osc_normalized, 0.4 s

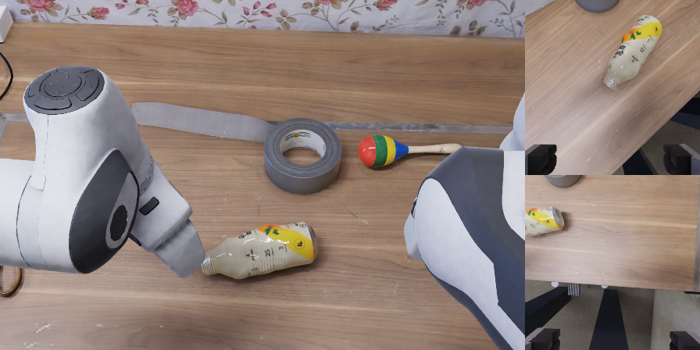R 322 -247 314, -3 -2 -100, 4 -100 2, 78. L 405 137 204, 6 -10 -99, -67 -74 3, 78. Camera 26 -19 863, 59 2 -81, 4 -100 0

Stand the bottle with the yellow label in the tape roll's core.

[0.000, 0.000, 0.000, 0.000, 0.000, 0.000, -1.00, 0.149, -0.224, -0.239, -0.028, -0.050, -0.389, -1.00]
